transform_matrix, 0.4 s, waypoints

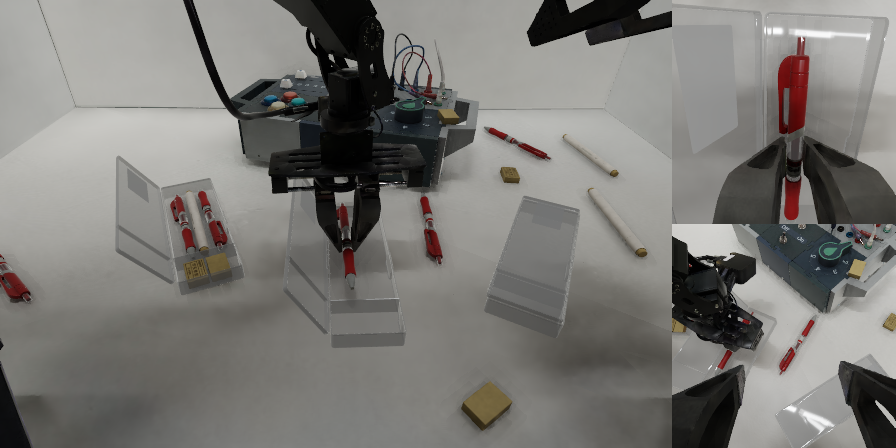R 211 -163 255, 60 41 -69, 49 -87 -9, 68. L 249 -1 35, 0 -1 -100, 4 -100 1, 9. Camera -104 13 312, 81 0 -59, -1 -100 0
right matrix: 0.639 0.487 0.595 0.211 0.282 -0.869 0.408 -0.163 0.715 -0.093 -0.692 0.255; gripper: 0.068
left matrix: 0.999 0.044 0.003 0.249 0.044 -0.999 -0.013 -0.001 0.002 0.014 -1.000 0.035; gripper: 0.009

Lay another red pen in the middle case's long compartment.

right matrix: 0.639 0.486 0.596 0.212 0.280 -0.869 0.408 -0.163 0.716 -0.094 -0.691 0.255
left matrix: 0.999 0.035 -0.003 0.248 0.035 -0.999 -0.003 -0.001 -0.003 0.003 -1.000 0.029; gripper: 0.000
